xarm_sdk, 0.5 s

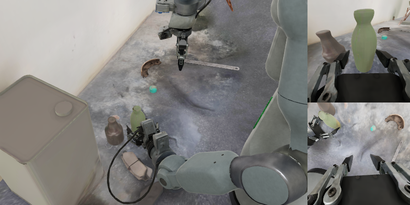R 363 -40 234, 0 0 -100, 49 -87 0, 55. L 422 157 57, 83 -47 -28, -49 -87 0, 75. Camera -25 701 890, 39 -58 -72, -83 -56 0
right.set_servo_cartesian([362.7, -40.0, 234.2, -179.9, 0.1, 29.3])
right.set_gripper_position(464)
left.set_servo_cartesian([421.7, 157.2, 57.1, 179.3, -73.7, -28.9])
left.set_gripper_position(630)

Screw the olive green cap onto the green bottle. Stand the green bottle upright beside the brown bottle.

right.set_servo_cartesian([362.7, -39.8, 234.0, -179.9, 0.1, 29.3])
right.set_gripper_position(468)
left.set_servo_cartesian([380.6, 179.2, 71.1, 179.0, -74.0, -28.7])
left.set_gripper_position(634)
